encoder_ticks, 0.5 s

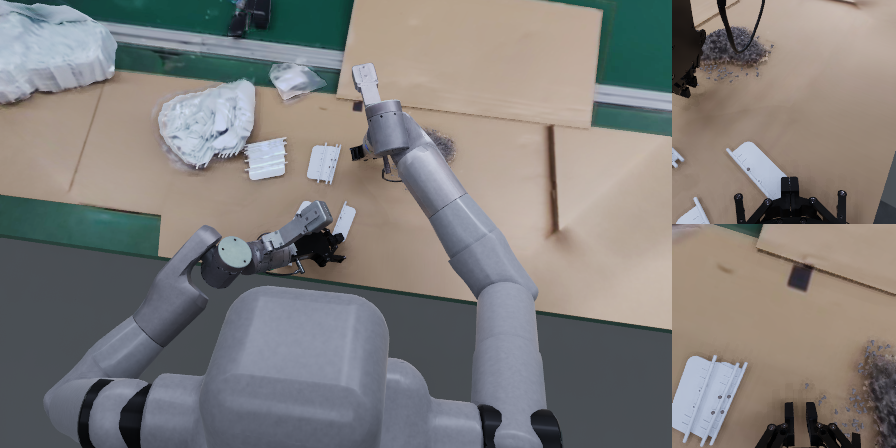R joints 52 8 -48 -64 105 68 -69, 548 -62 27, 28 7 -96, 27 -96 1, 12. L joints -3 33 34 -114 -15 38 -25, 364 -7 24, 41 -72 -57, -87 -49 0, 0. Camera -15 -25 1175, 34 2 -94, 7 -100 0
2638,2137,1501,1315,3244,2817,1262,12,2020,2424,2429,753,1874,2481,1767,0

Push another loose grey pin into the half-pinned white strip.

2842,1963,1430,1802,3307,2768,1347,11,2019,2423,2428,752,1873,2479,1767,0
